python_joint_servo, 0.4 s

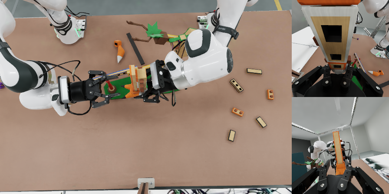R joints -27 36 56 -94 80 116 -106, 613 -81 479, -8 99 15, 96 11 -24, 58. L joints -32 25 -2 -83 -57 128 78, 603 -14 402, 1 -82 -58, -99 -9 11, 53. Camera 867 30 1046, -34 -1 -94, 2 100 -2
right.servo_j([-0.471, 0.633, 0.983, -1.645, 1.401, 2.017, -1.857])
right.gripper.move(0.058)
left.servo_j([-0.551, 0.435, -0.031, -1.447, -0.998, 2.228, 1.368])
left.gripper.move(0.053)

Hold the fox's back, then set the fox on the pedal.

right.servo_j([-0.439, 0.662, 0.983, -1.637, 1.427, 2.047, -2.021])
left.gripper.move(0.012)
